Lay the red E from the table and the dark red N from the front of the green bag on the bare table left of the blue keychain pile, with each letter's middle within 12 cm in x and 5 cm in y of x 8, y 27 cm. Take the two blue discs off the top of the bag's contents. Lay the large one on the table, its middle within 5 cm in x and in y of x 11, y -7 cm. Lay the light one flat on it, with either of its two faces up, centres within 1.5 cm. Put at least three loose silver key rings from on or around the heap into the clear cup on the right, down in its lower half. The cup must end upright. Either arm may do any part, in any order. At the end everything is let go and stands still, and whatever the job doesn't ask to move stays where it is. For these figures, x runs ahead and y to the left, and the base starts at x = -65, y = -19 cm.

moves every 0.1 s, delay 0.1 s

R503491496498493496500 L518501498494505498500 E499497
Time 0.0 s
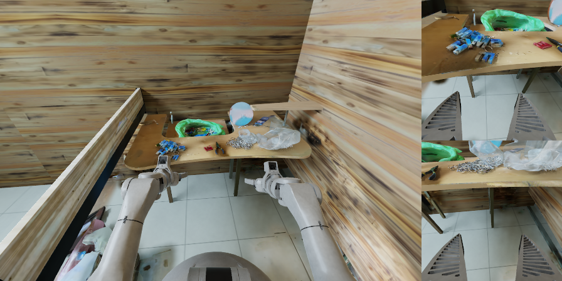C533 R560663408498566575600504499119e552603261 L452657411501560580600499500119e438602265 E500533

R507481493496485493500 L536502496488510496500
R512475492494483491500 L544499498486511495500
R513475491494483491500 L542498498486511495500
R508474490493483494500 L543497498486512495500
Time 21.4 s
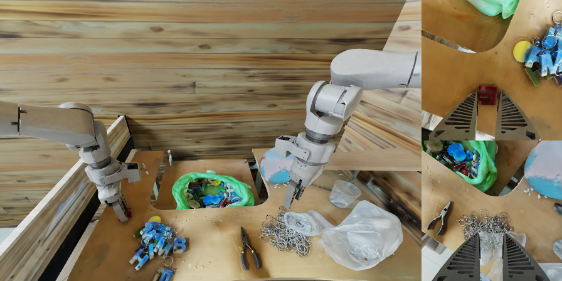C533 R562619343501600499580499560049e617518298 L415642349502600502540501408044e386505294 E500533

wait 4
L500486501
L500472500
L521467507
L542469512
L553480509500496500481
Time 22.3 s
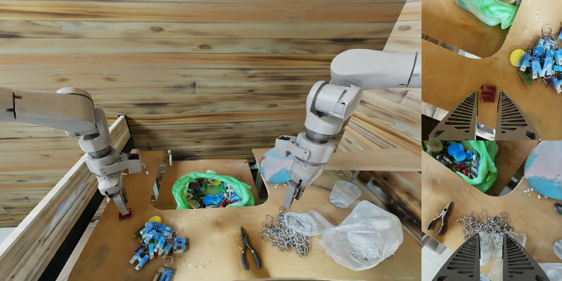C533 R562619343501600499580499560049e617518298 L421632351502600503541502409044e388502294 E500533

L553491505499492501481
L552501503497488501492
L553507502497485501500e538507539
L554509502497484501500e546500537
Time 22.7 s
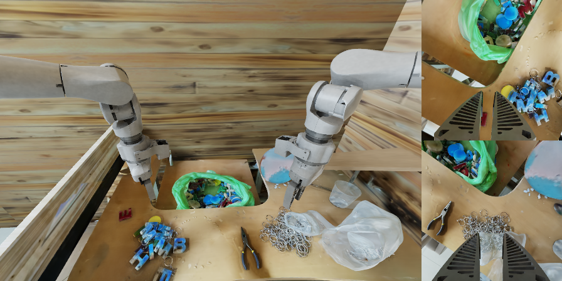C533 R562619343501600499580499560049e617518298 L443626356503600504553502415024e399501306 E500533

L560502510499483501500e554491535
L568500516500481501500e562487532
L569498519501481501500e567486527
L568498520502482501500e565489521
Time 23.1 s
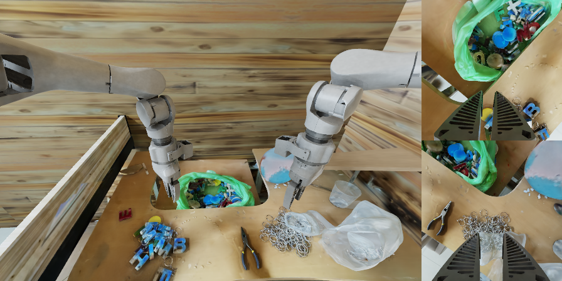C533 R562619343501600499580499560049e617518298 L465629357501600500571499430024e417500318 E500533

L562498519503485501500
L554504514501489500500
L551508512501492500500
L546515508500495500500
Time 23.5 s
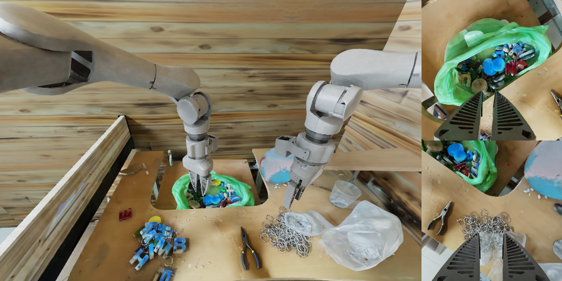C533 R562619343501600499580499560049e617518297 L489629363501600503584501446024e440499324 E500533

L543518505
L540520504
L540522502
L525514498
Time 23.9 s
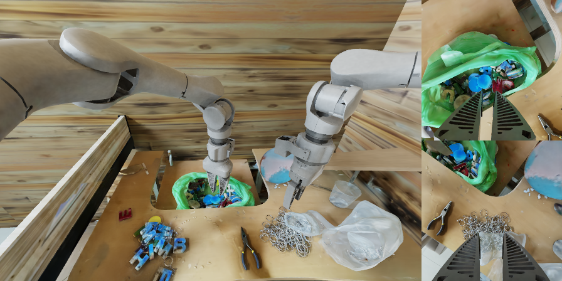C533 R562619343501600499580499560049e617518297 L505635368500600504586502449024e456506325 E500533

L511506494
L502501496
L502500497
L502500497
L502500497
L501500497
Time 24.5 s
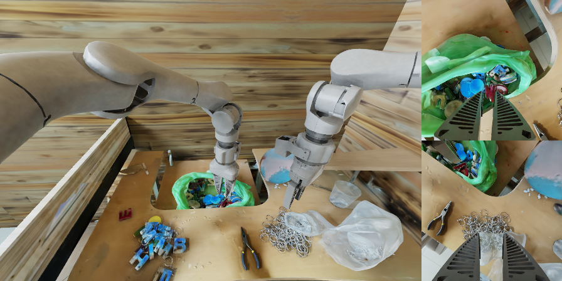C533 R562619343501600499580499560049e617518297 L509638367500600503586502449024e461509325 E500533

hold
hold
hold
hold
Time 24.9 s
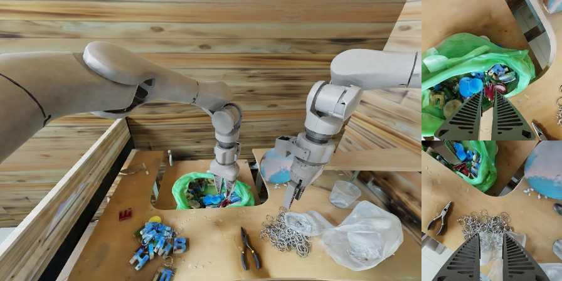C533 R562619343501600499580499560049e617518297 L509638367500600503586501449024e461510325 E500533

L500511499500497500500
L500523497500495500500
L499523498500496501500
L499517498
L500511500
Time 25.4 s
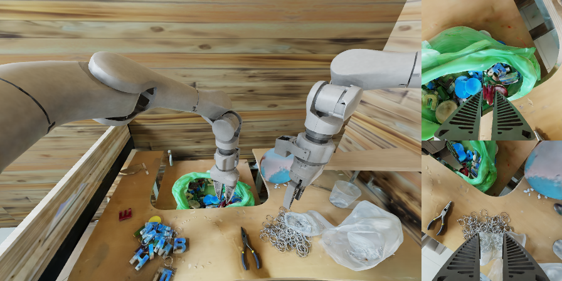C533 R562619343501600499580499560049e617518297 L509644366500600502588501453024e462513326 E500533

L499507502
L499504504e496506501
L498503503e496505502
L496504501500500500481
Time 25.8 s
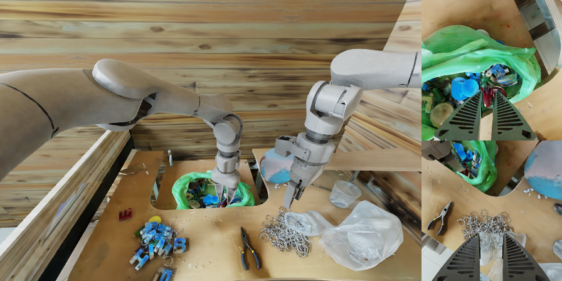C533 R562619343501600499580499560049e617518297 L511646366501600502588500453024e462516326 E500533

L496502502501500501481
L497501501501500501494
L498501502
L498501502
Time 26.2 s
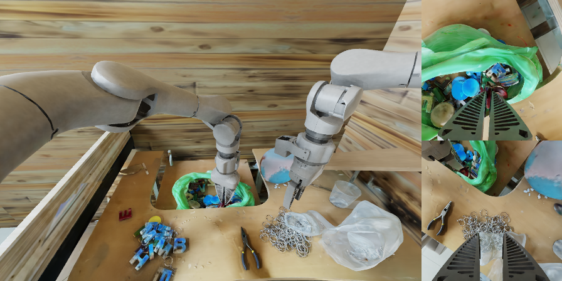C533 R562619343501600499580499560049e617518297 L510647365500600503588501453009e461516326 E500533

L498501502
L498497502
L498493502
L497478498
L496465494
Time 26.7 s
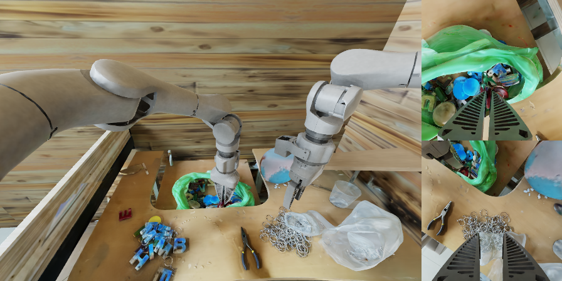C533 R562619343501600499580499560049e617518297 L509645365500600502588501453009e460514326 E500533

L497454496
L497449498
L499467502
L499487504
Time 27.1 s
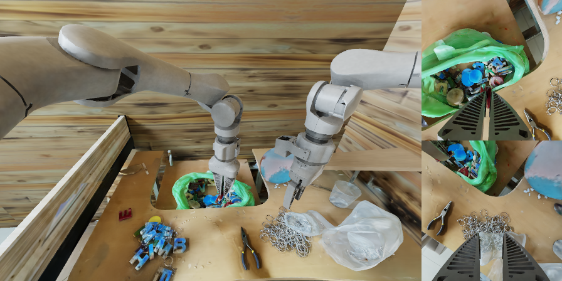C533 R562619343501600499580499560049e617518297 L508629363500600502588501453009e455504325 E500533

L500497500
hold
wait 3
L478495491502501504491
L456491483504501507491
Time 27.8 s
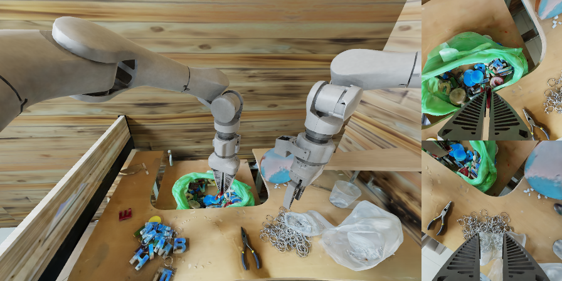C533 R562619343501600499580499560049e617518297 L506627362499600503588503453009e453500324 E500533

L447488482505501508491
Re499490499 L448487483506501509491e481461484
Re499488499 L447489483507501510491e489461481
R499497504 L451488485507501509491
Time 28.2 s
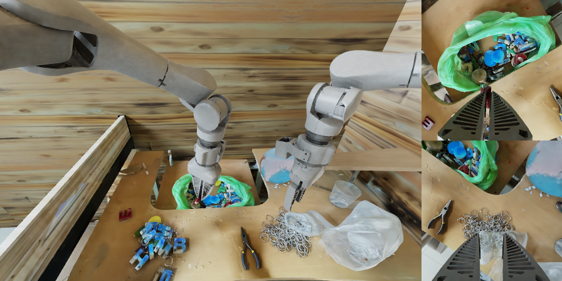C533 R562619342501600499580500560049e617517298 L485625353486599509586517452009e443489320 E500533

R479505510502507501500 L450493484507501509491
R458511519503515502500 L448497484507501510491e495476485
R449513523503518502500 L448500483507501510491e503477485
R450514525504518502500e470482526 L450499485508503510491
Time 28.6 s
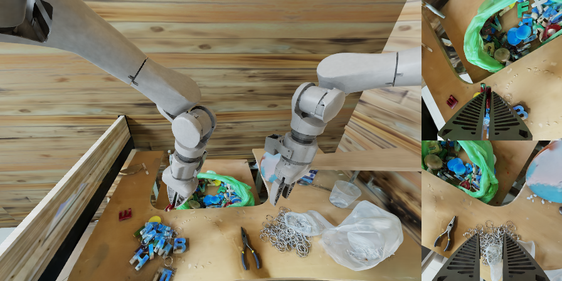C533 R550621348499600502588500548049e612514302 L463623344472594517582533453009e439480315 E500533

R450515524504518502500e467483526 L450500484508503511491
R449511527505518502500 L449501482507502511491e510490493
R451513527505518501500 L450502482507502510491e517492495
R450515525504518501500 L451500484508503510491
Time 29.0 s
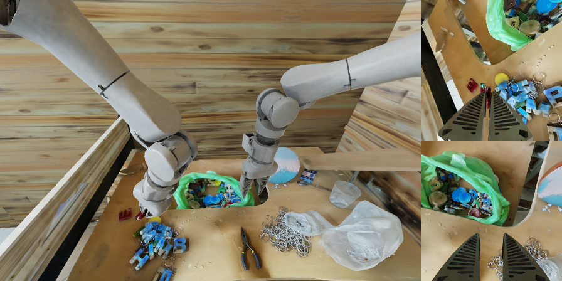C533 R529626358497600508597501523049e600511313 L441625336458587527574550455009e441476312 E500533

R454518524504515501500 L455504484506502509491
R458521524504513501500 L459509484504501507491e520510507
R465526522503509501500 L467515486502501504491e523513509
R471529522502505500500 L474518489
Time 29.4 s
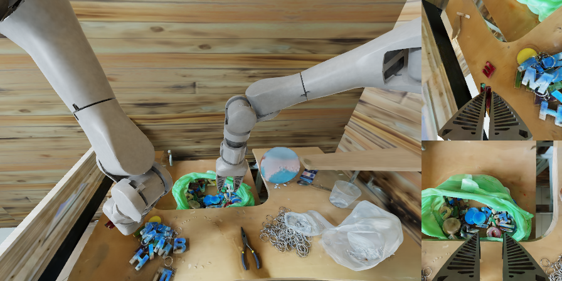C533 R510632367497599513600502503049e585517321 L422627330448579534567562459009e446478314 E500533

R476532521 L483520493
R478533520 L490520494e521519510
R488521512 L497517497e529515506
R497508507e497510500 L500511501
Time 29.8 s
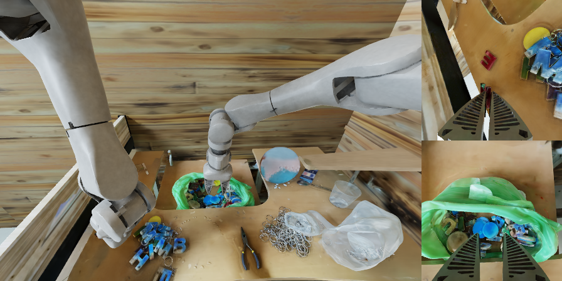C533 R501643374498599513600502498049e574526325 L415634327448578534566562458009e452484317 E500533

R501501508e502504499 L501507501501501500514
R505503507 L501503500501500500514e508504501
R505501507 L501501500500500500512e507501499
R505500507
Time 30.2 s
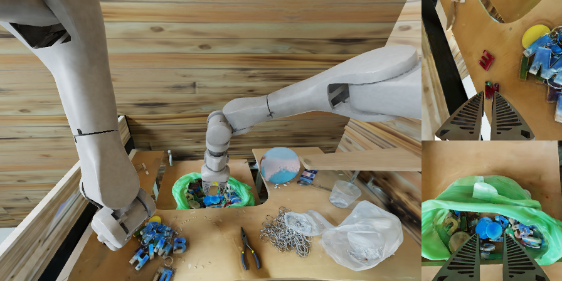C533 R500645374497599512600503499049e573529325 L415636327448578535566563459020e457487318 E500533

R501499507
R501500504
R501500503
R501500502 L503505500
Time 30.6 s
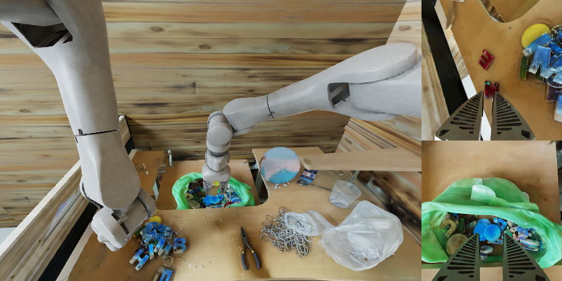C533 R500645375498599514600502499049e573529325 L415636326448578535566562458021e458487318 E500533

L506509498
L512506492e524508498
L517501488e530503494
L514483491
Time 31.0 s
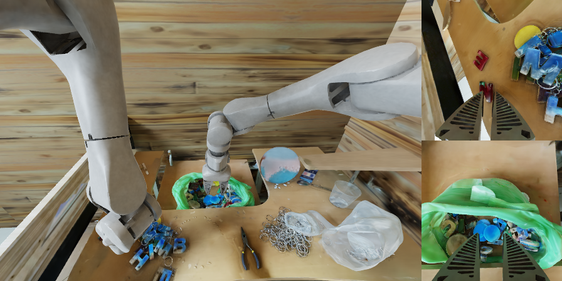C533 R501645375498599514600502499049e573529325 L418638325448578535567562459021e461488318 E500533

L508468494
L502476499
L499490502e505490492
L498498500e506498497
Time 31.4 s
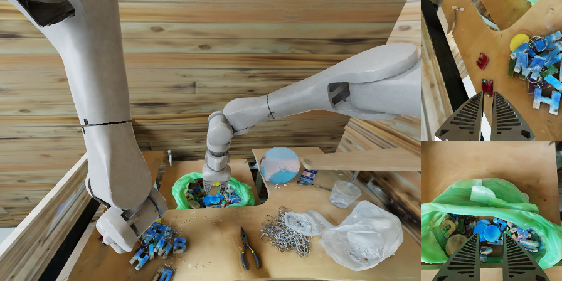C533 R501645375498599514600502499049e573529325 L422630323449578535566562458021e464481313 E500533

hold
hold
hold
R500512502
R499525504
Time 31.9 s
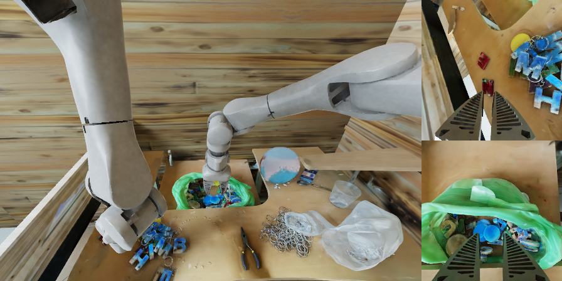C533 R501645376498599514600502499049e572529325 L422630323448578535566562458021e465480312 E500533

R499527499
R499522496
R499514496e501516498
R499510496e502513498
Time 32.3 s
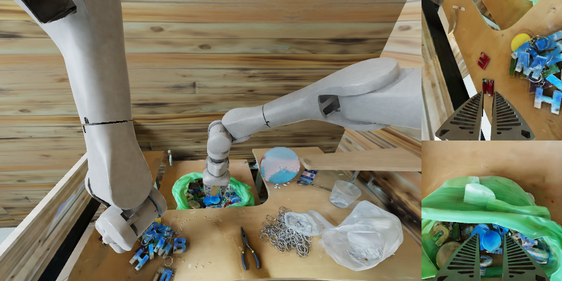C533 R500653378498599515600502499049e570534325 L422630323448578535566562458021e465480312 E500533

R500507494
R501504496
R500502497500500500486
R500501497500500500486
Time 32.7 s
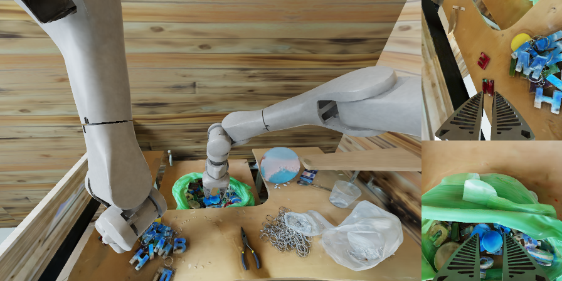C533 R500655377498599515600503499045e570537325 L422630323448578535566562458021e465480312 E500533

R500501497499500500494
R500501497
R500501497
R500502496
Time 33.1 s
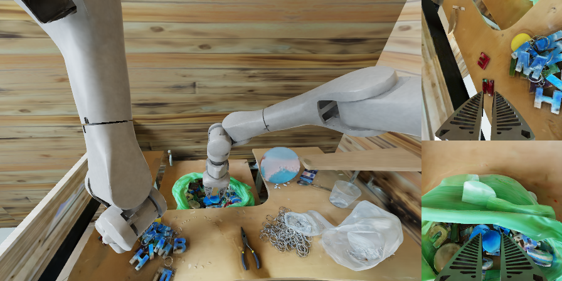C533 R500655378498599515600503499038e571537325 L422630323448578535566562458021e465480312 E500533

R500489494
R500476492
R498460493
R498450494
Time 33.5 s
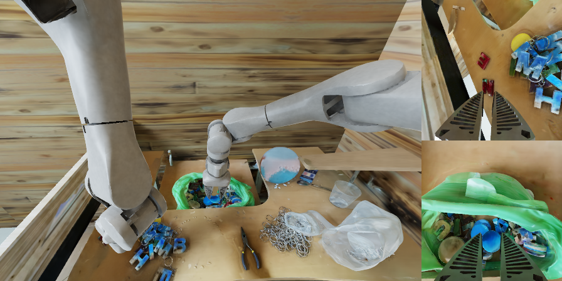C533 R501649375498599514600502500038e572534325 L422630323448578535566562458021e465480312 E500533

R499467498
R499487501
R499497500
R499498500
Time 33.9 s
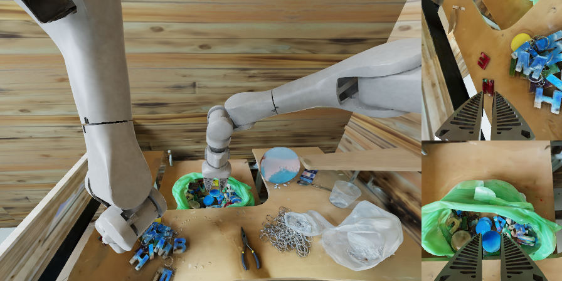C533 R500639374498599515600502500038e575527325 L422630323448578535566562458021e465480312 E500533

hold
hold
hold
hold
hold
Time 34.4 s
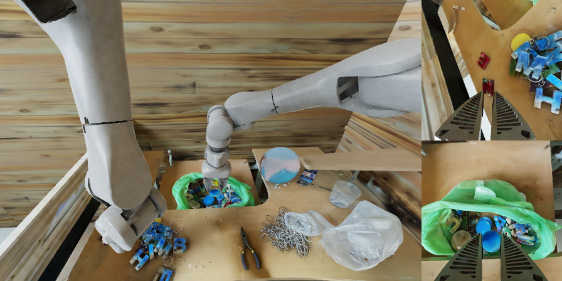C533 R500639373498599514600502499038e575527325 L422630323448578535566562458021e465479311 E500533

hold
R505500490502496500500 L518492512497499492531
R510499481503492500500 L537484525494497485531
R514499478504491499500 L545480537495497483515
R514499480504491500500 L545483538495496484500
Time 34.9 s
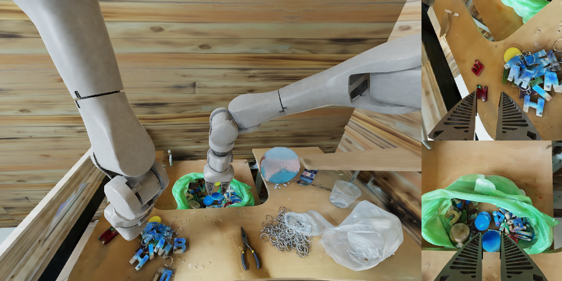C533 R502639368497599516600502506038e580525324 L431627327459587528575550456049e458470306 E500533

R514500480504490500500 L546491537495497486500e461494499
R516499481504490500500e518477492 L547498536495497487500e463508511
R517499483504490500500e518475491 L546505533494497487500
R518496490505489501500 L546508533495498488500
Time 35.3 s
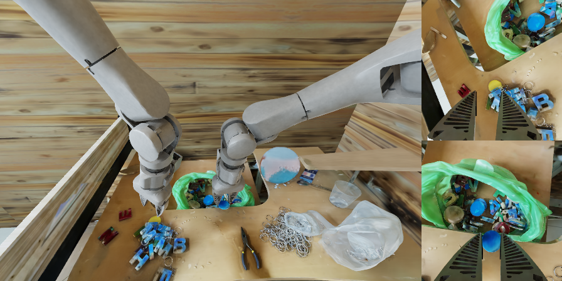C533 R509639359495598520598501520038e588520320 L450624342476595520585531457050e446467305 E500533

R521499490504489501500 L546508532495498488500
R524500489503490501500 L546509530494497488500e491529523
R525501490503490502500e526486482 L545509530494497489500e492533525
R526501491503489502500e527487479 L542512529494497489500
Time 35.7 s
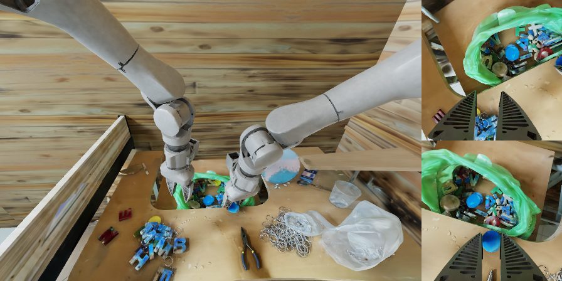C533 R518639355491596525594500534038e598515314 L470626356493599513590512458050e445475312 E500533

R525498494503489502500 L537517527495498491500
R526500492503489501500 L533520525496499494500
R527501491503489501500 L527527521497500497500e513541519
R526501491503489502500 L522532518e513544518
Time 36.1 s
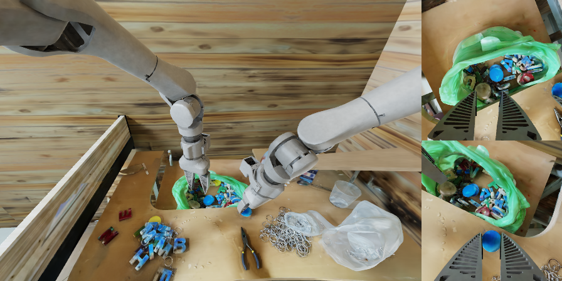C533 R529640352485595527588500548038e609511306 L486631368505600508592499460050e449489320 E500533

R515500495501494502500 L515538515
R503499498 L515538514
R500500499 L509524507
Re502505498 L503510499e501511503
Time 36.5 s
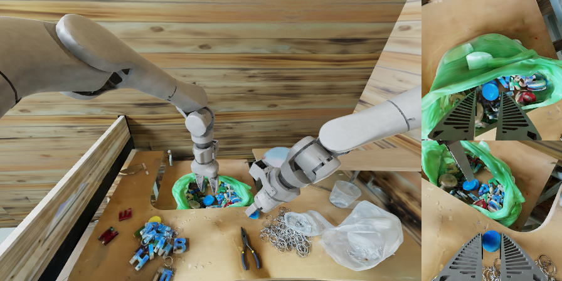C533 R534640350481594528584501554038e615511299 L494643376505600507592498461050e455504325 E500533

L499502499e496503501
R501502498 L495502500
R500501499 L495502500
L496502500
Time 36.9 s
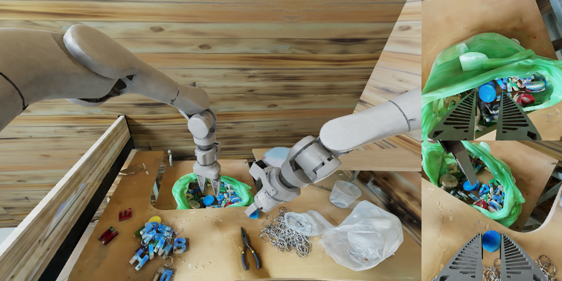C533 R533640350481594528584501554038e615512299 L495644375506600506592497460050e456506325 E500533

L498501500
hold
hold
hold
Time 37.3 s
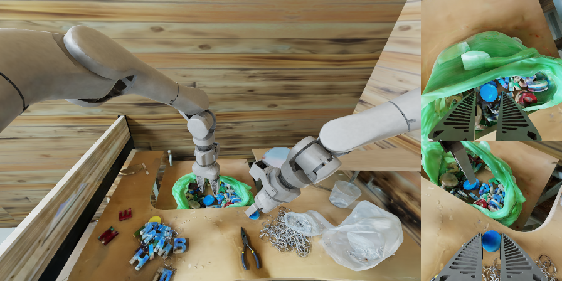C533 R534640350481594527584501554038e615512299 L494645375505600506592498460050e456507325 E500533

hold
L499513500
L499527499500500499500
L501527498
L502521499
L502512500
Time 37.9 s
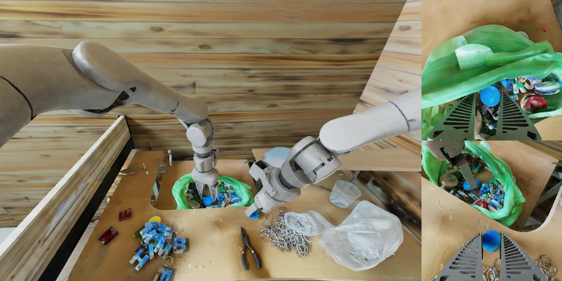C533 R534640350481594527584501554038e615512299 L493653375505600506592497460050e456512326 E500533

L502507500e497509502
L501503501e496506501
L499503499
L499501499
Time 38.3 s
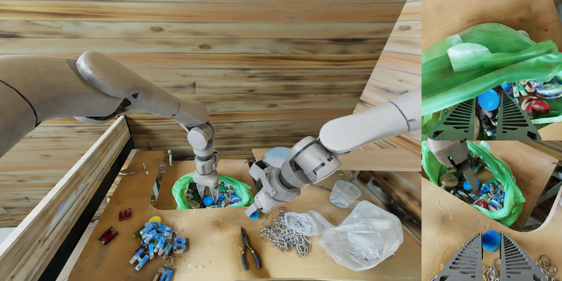C533 R534640350481594527584501555038e615512299 L494655375506600506592497460050e456514327 E500533

hold
hold
L499501500
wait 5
L501501500
L501502500
hold
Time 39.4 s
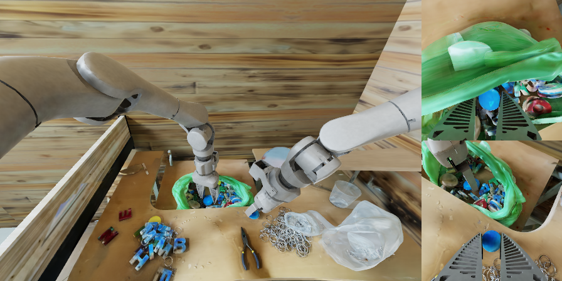C533 R533640350481594527584501555038e615512299 L494656375506600506592497460050e456515327 E500533

hold
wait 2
L500500500500500500487
L500500500500500500487
L501500500500500500492
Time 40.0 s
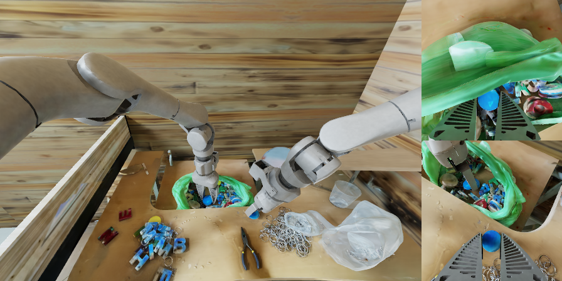C533 R533640350481594527584501555038e615512299 L493656375505600506592498460045e456515327 E500533

L502500500500500500493
L502500499500500500493
L501487497
L501474495
L502458495
